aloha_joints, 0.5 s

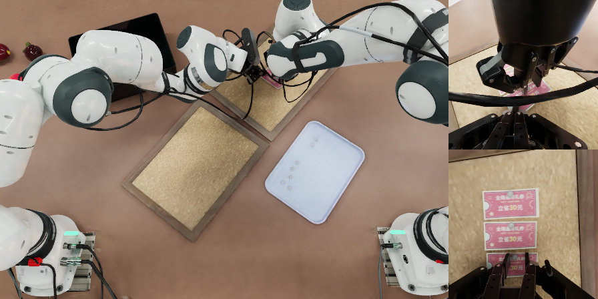R joints 34 40 -1 -102 1 142 81, 543 -162 20, 0 0 -100, -74 -68 0, 29. L joints -29 64 -25 -77 -45 169 88, 558 -110 22, 11 -70 -71, -99 -17 1, 0. Camera -91 12 1038, 34 1 -94, 0 -100 -1
[-0.513, 1.111, -0.440, -1.347, -0.780, 2.944, 1.531, 0.00, 0.594, 0.695, -0.016, -1.774, 0.015, 2.481, 1.410, 0.33]

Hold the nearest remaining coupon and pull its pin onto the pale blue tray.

[-0.515, 1.124, -0.440, -1.332, -0.775, 2.942, 1.532, 0.00, 0.603, 0.697, -0.024, -1.775, 0.031, 2.488, 1.410, 0.00]
